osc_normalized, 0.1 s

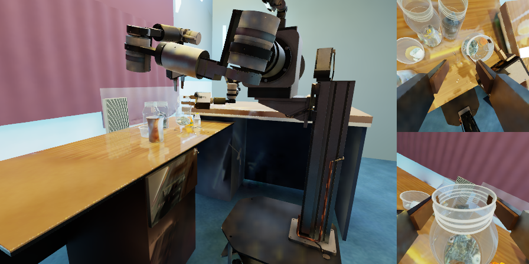R 547 -83 193, 91 41 3, 37 -84 40, 70. L 524 6 269, 30 -38 -88, -32 -90 29, 41. Camera -160 1014 290, 47 -85 -23, -88 -48 0

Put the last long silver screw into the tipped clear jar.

[0.000, 0.000, 0.000, 0.000, 0.000, 0.000, 0.21, -0.061, 0.192, 0.052, 0.000, 0.000, 0.000, -0.12]
